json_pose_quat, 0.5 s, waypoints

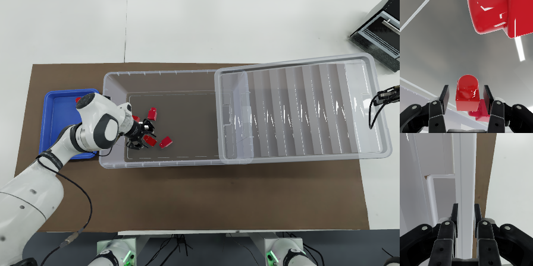R 640 -630 260, 0 -12 -99, 4 -99 12, 21. L 539 231 21, -25 -36 -90, 83 -55 -1, 56. Camera 427 10 879, 17 -1 -99, -1 -100 1
{"right": {"position": [0.640, -0.630, 0.260], "rotation": [0.060, 0.998, 0.020, 0.001], "gripper": 0.021}, "left": {"position": [0.539, 0.231, 0.021], "rotation": [0.102, 0.857, 0.463, -0.203], "gripper": 0.056}}

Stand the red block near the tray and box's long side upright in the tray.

{"right": {"gripper": 0.000}, "left": {"position": [0.537, 0.231, 0.021], "rotation": [0.099, 0.867, 0.448, -0.194], "gripper": 0.013}}
